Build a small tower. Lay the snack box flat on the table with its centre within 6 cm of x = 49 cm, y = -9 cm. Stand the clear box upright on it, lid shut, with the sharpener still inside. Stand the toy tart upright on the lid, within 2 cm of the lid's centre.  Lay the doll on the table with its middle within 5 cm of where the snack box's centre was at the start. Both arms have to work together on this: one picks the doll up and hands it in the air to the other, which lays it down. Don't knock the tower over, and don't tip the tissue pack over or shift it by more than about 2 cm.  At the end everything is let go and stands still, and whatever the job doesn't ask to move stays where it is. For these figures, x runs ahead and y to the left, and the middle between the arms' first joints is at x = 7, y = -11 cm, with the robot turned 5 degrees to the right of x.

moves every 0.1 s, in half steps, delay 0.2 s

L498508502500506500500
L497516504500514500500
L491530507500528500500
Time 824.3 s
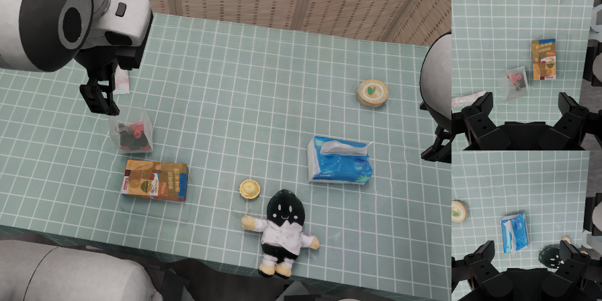C567 R582629313501600499481499402085e560546197 L454630334501600500486500401085e437546216

L487546512500538500500
L484564514500546502500
L484574514498552502500
L486578514498554502500
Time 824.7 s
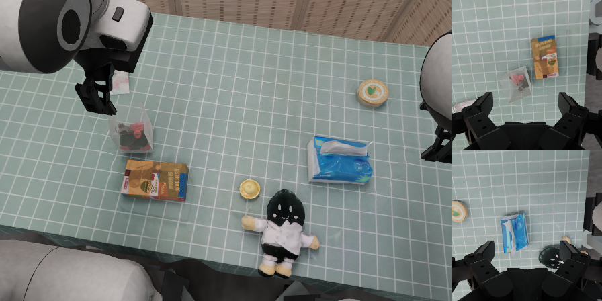C567 R582629313501600499481499402085e560546197 L453631335502600501474501403085e436546217

L486576514498556502500
L486576514498556502500
L484574514498556502500
L484574514500556502500
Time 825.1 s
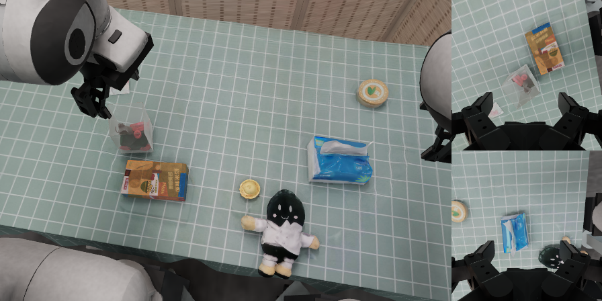C567 R582629313501600499481499402085e560546197 L451640337501600500451501413085e434544222

L484574514500558500500
L483574512500558500500
L485576512498556502500
L485576512498556502500
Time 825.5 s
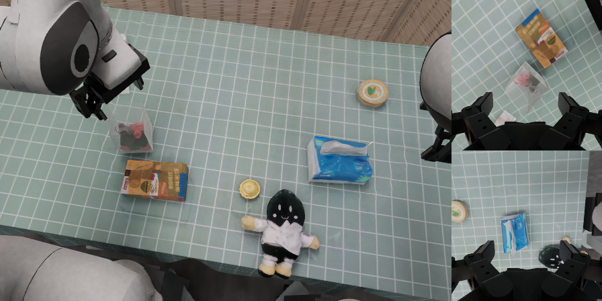C567 R582629313501600499481499402085e560546197 L448649339501600501429501429085e433542229

L485576512498556502500
L485572512498554502500
L485566512498550502500
L487558510498542502500
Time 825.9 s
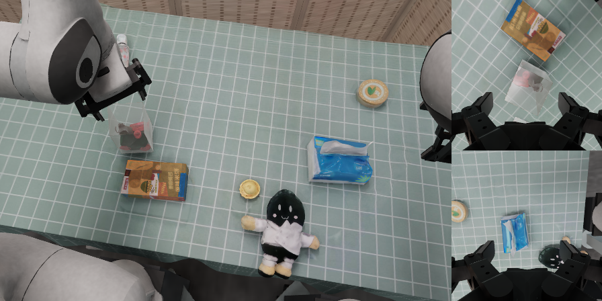C567 R582629313501600499481499402085e560546197 L446658341501600500413501451085e432540236

L491550507500536502500
L493544505500530502500
L492538503500526502500
L494536501500524502500
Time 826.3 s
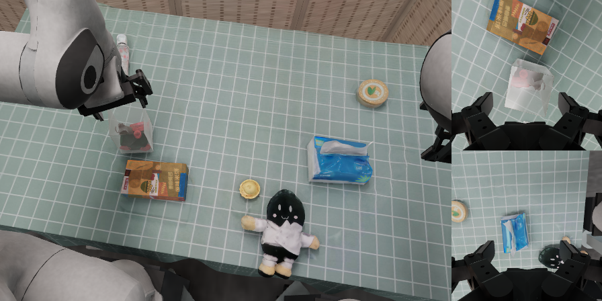C567 R582629313501600499481499402085e560546197 L445665343501600500405501468085e433539243

L494530501500520502500
L494530501500518502500
L494532501500520502500
L496528499498516502500
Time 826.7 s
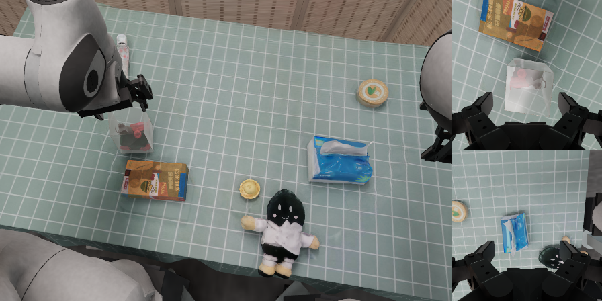C567 R582629313501600499481499402085e560546197 L444667344500600500403500478085e433539246

L498524496498512500500
L498520496498508500500
L498516498
L498514498
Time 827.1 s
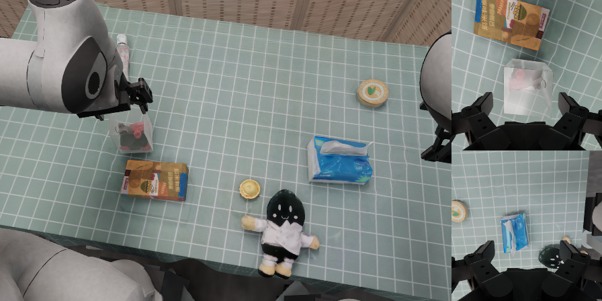C567 R582629313501600499481499402085e560546197 L444669344500600500401500483085e433538248

L500512498
L500512498
L500510498
L500506498
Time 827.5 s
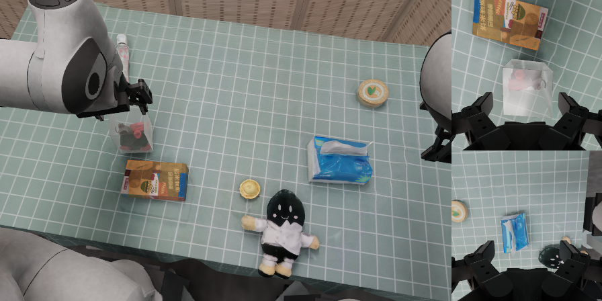C567 R582629313501600499481499402085e560546197 L444670344500600500401500484085e433538249

hold
hold
hold
hold
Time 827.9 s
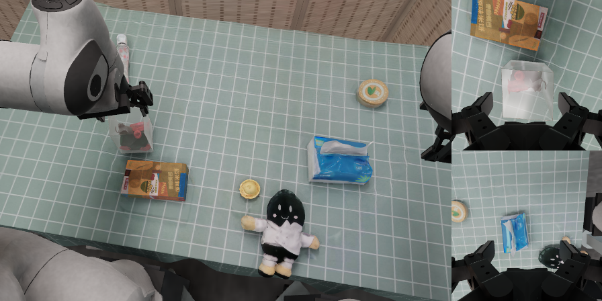C567 R582629313501600499481499402085e560546197 L444672344500600499401500485085e434538251

L498506498
L496516497502498500500
L496526497
L496532497
L496536499
L498536500
L500538502
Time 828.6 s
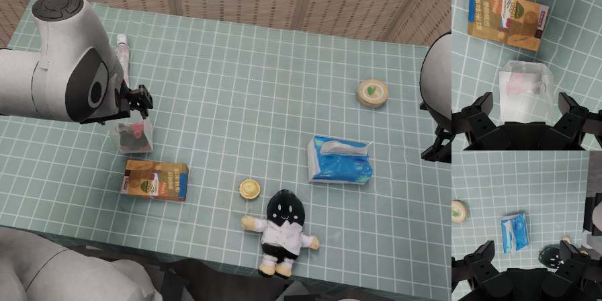C567 R582629313501600499481499402085e560546197 L443674343500600501401501485085e434538252

L500538502
L502538502
L502538502
L502534502
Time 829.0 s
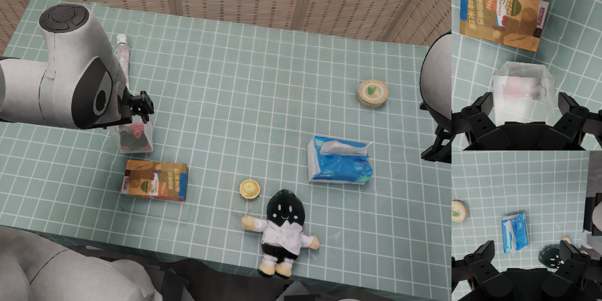C567 R582629313501600499481499402085e560546197 L442679343500600501401500485085e436538257

L502530502
L502520502
L504512501
L504506503
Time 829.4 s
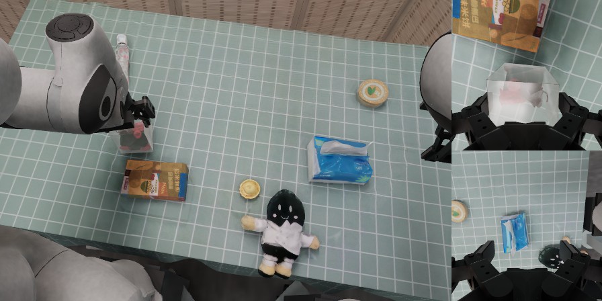C567 R582629313501600499481499402085e560546197 L442684343499600501401499486085e438539262

L504504503
L504502503500496498460
L504502503498496498460
L502502504498496498460
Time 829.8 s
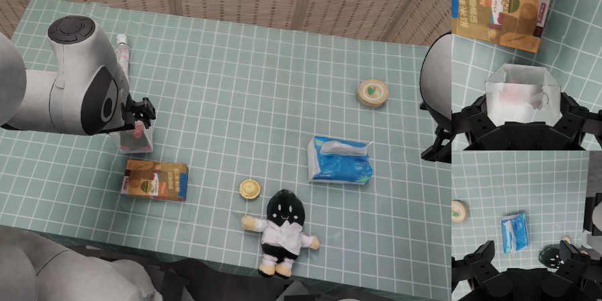C567 R582629313501600499481499402085e560546197 L442685343499600501401499485083e438539263

L502504502498498500460
L502504500498500500460
L502504500498500502460
L502504500
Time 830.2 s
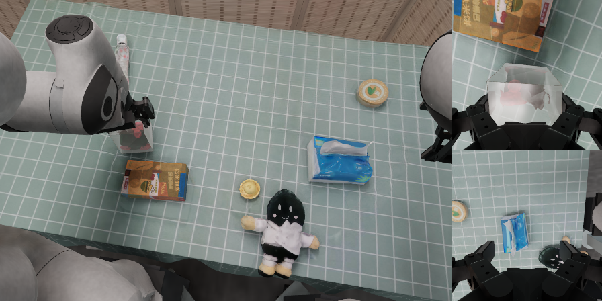C567 R582629313501600499481499402085e560546197 L443685343500600501401501484078e438539263

L502504500
L502504500
L502504500
L502486500
L502470500
L502444500
L500418500
L498410502
L494410501
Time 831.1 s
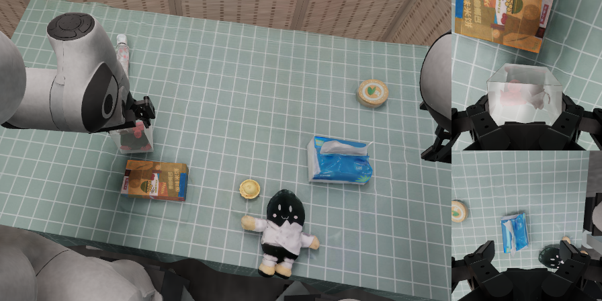C567 R582629313501600499481499402085e560546197 L443683343500600499401500485077e438539262

L492432497
L489452493
L489468491500496504490
L487476492500496504490
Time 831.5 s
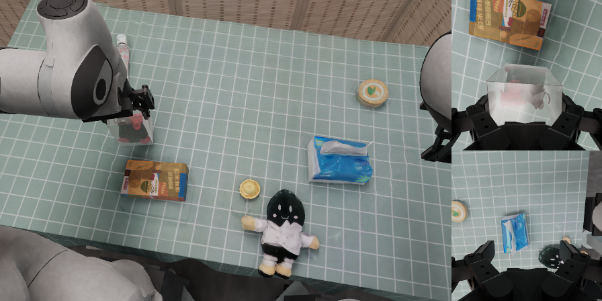C567 R582629313501600499481499402085e560546197 L444675344501600500401501486077e435538254

L487478494500496504490
L487478494500496504490
L489480495502496504490
L494482497
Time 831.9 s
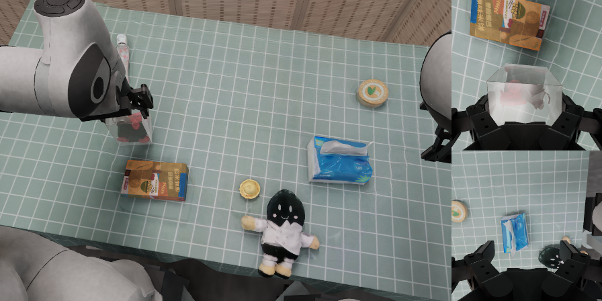C567 R582629313501600499481499402085e560546197 L444674344501600499401501486077e434538253

L500490498
L501498496
L503504496
L501508494
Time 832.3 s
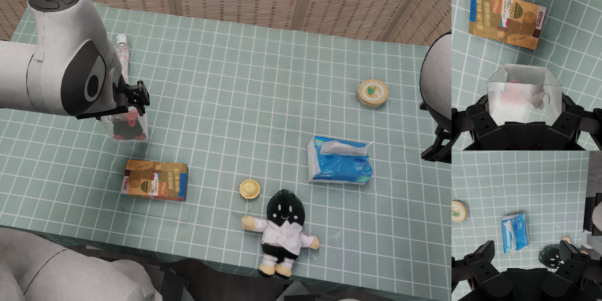C567 R582629313501600499481499402085e560546197 L443671344500600500401500484077e433538249

L501506496
L500504500
hold
L500502504
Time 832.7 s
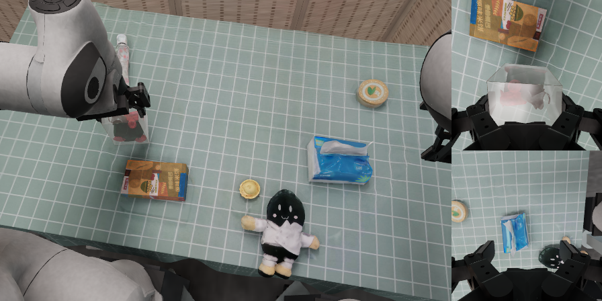C567 R582629313501600499481499402085e560546197 L443671343500600500401500484077e433538249

L500502504
L500502504
L500502504
R480508498500496500500 L497500506500494500490
R459516497500490502500 L495500507500488500490
R431526496498484502500 L491500509500482500490
R411536495499480504500 L487498510500478500490
R403542494500478504500 L485498512500478500490
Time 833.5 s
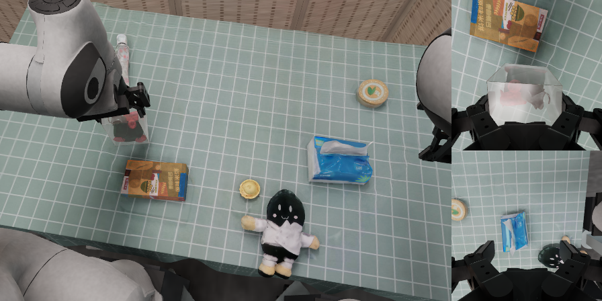C567 R580630313501600499483499401085e561546197 L442671343500600500402500481077e433538249

R403544494500478504500 L486498514500476500490
R402544492500478504500 L486496516500474500490
R402544492500478504500 L486496518500472500490
R425536495500484504500 L490496517500478500490
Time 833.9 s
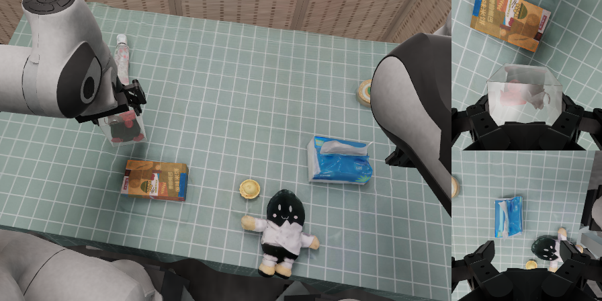C567 R566634312499600498494498400085e562546196 L440671343500600500405500470077e433538249

R425538495500484504500 L488498520500476500490
R421540498500484504500 L488498520500476498490
R411546497499480504500 L486498520498472498490
R425540497499484504500 L490500519498478498490
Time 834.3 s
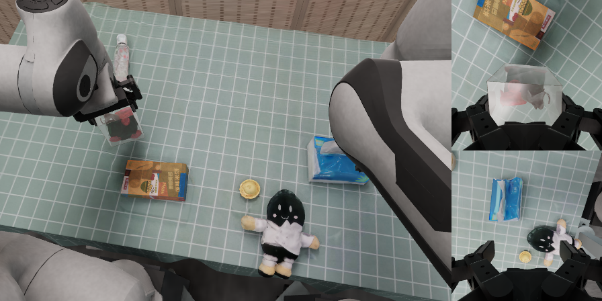C567 R555638311498600498504498400085e564546196 L438670344499600501409500459077e433538248

R421542498499484504500 L490500519498476498490
R419542498499482504500 L490502519498474498490
R409546497497480504500 L488502520498472498490
R423540497497484504500 L490502517498478498490
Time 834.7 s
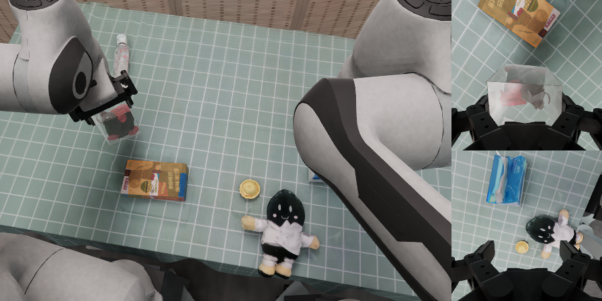C567 R543643311497600498513498401085e566545199 L436670345499600501414500449077e434538249

R421542498497484504500 L490502519498478498490
R417542500497482504500 L490502519498476498490
R407544499497480504500 L488500520498472498490
R421536500497482504500 L490500519498476498490
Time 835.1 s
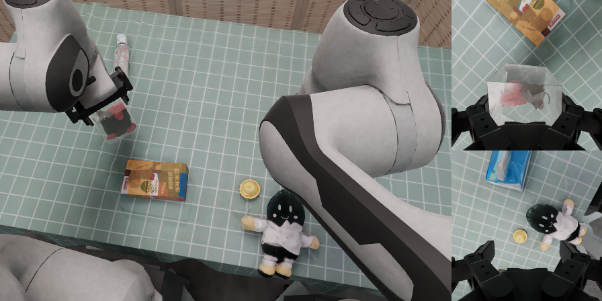C567 R532648310496600497522498402085e566543204 L434670346500600501420500440077e434538249

R418536502497482504500 L490500519498476498490
R414538503497480506500 L488502520496474499490
R403542502497478506500 L488502520496472499490
R418536502497482504500 L490502517496478499490
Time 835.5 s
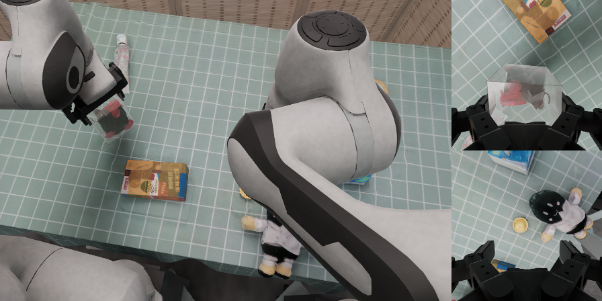C567 R521652309496600496530498405085e566541210 L433669347499600502428501431077e434538250

R415538500495482505500 L490502517496478499490
R411540501495482505500 L490500517496476499490
R402542502495480507500 L488500518496472499490
R415538500495482507500 L490500517496476499490
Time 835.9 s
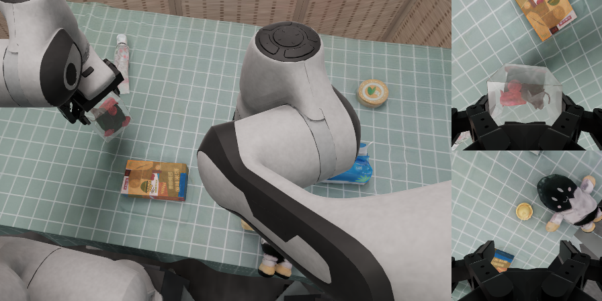C567 R510656308495600495539498408085e564539218 L431669348499600502436501423077e435538251

R413540501495482507500 L490500517496476499490
R411544501495480505500 L490500517496474499490
R401546500495478507500 L488500518496472499490
R415542500497482504500 L490500515496478499490
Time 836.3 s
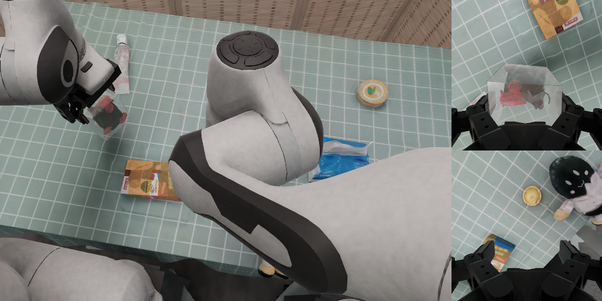C567 R499661308494600494547498412085e560538226 L429669349499600502446501416077e435538251

R415546500497480504500 L490500515496478497490
R414548503497480504500 L490500515496476497490
R407552501496478502500 L488500518496472497490
R422546504496480502500 L490500515496476499490
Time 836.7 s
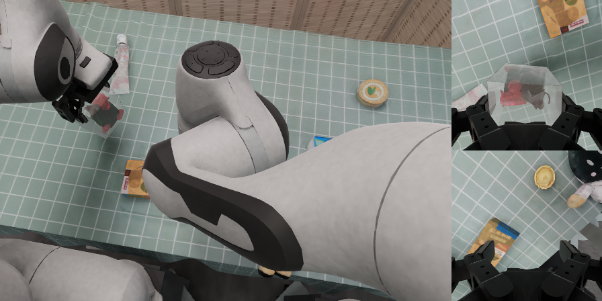C567 R487665307492599492555498416085e556539235 L427668350499600502456501410077e436538252

R420550504496480502500 L490500515496476499490
R416554504496480502500 L490500515494474499490
R408558503498478502500 L488500518494472497490
R422552502498482502500 L490502515494478497490
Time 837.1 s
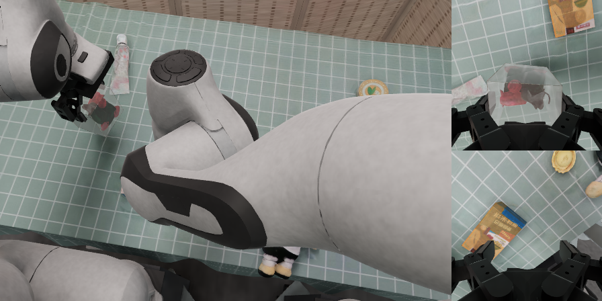C567 R477670307491599491563498422085e551540245 L425668350499600502467502406077e436538253

R419556500496482502500 L490502515494478497490
R415558500497482504500 L490500513494476497490
R407562501497480504500 L488500514494472497490
R422556502498484502500 L490500513494478499490
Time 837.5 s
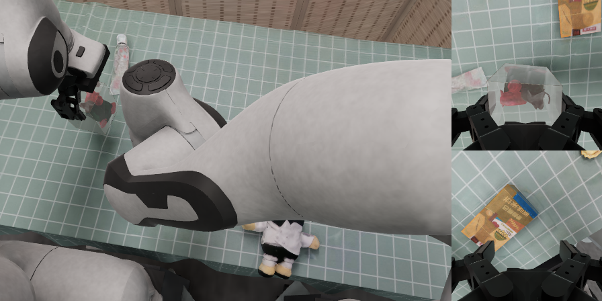C567 R467676306491599489571499429085e546544255 L423668352499600502478502403077e436538254

R426556501498486502500 L492500513494480499490
R434552502498488502500 L494500513494482497490
R438548504498490502500 L495500511494484497490
R446544505498490502500 L495500511494486497490
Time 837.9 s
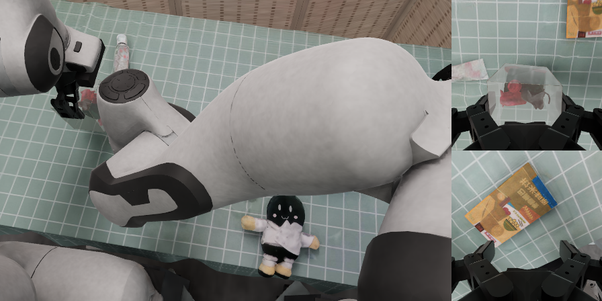C567 R457682305491599488577499436085e541548263 L421668352499600502488502401077e436538255

R452538506498492502500 L497500510494488497490
R463534507 L497500510494490497490
R468530506500494500500 L499500508494492497490
R472528505 L499500508494492497490
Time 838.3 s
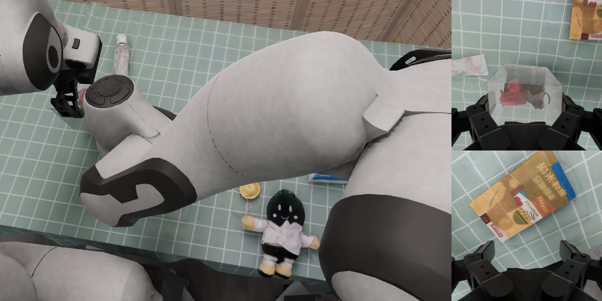C567 R450687305490599486580499440085e537552268 L421668353499600502494502400077e436538256

R474526505502494500500 L499500508496492497490
R476526505 L499500508496492497490
R476526505502496500500 L499500508496492497490
R478524505 L501500510496494499490
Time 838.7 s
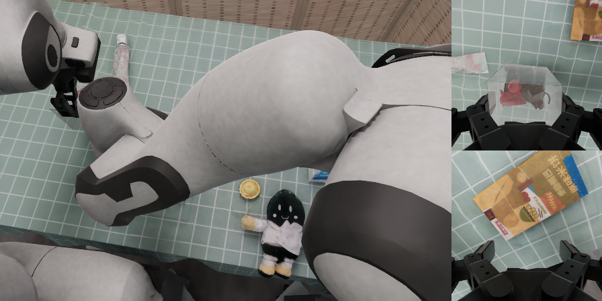C567 R447689305490598485581499442085e535555271 L420668353499600502497502400077e436538256

R483522506 L501500510496496499490
R487518506 L501500510496496499490
R491516507 L501502508494498497490
R493516507 L499502506
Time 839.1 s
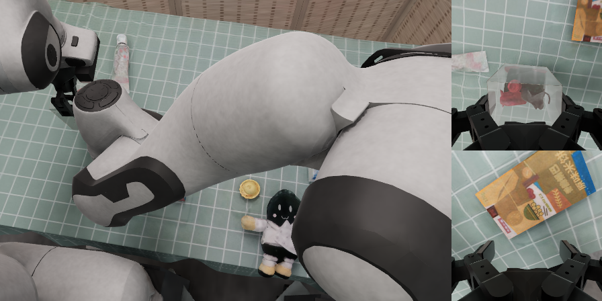C567 R445690305490598485582499443085e534556272 L420667353499600502499502400077e436538256

R493514507 L499502504
R493514505
R494510501
R496506500
